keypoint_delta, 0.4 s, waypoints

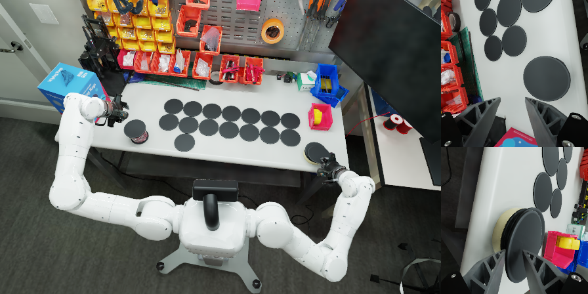R 529 1134 538, -11 70 70, -10 -71 70, 21. L -427 980 711, 19 85 50, -31 53 -79, 32. Camera 1202, 2 88 48, 100 -2 0

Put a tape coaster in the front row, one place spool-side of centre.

R498454516500490510502510490 L500500500498503497501498504
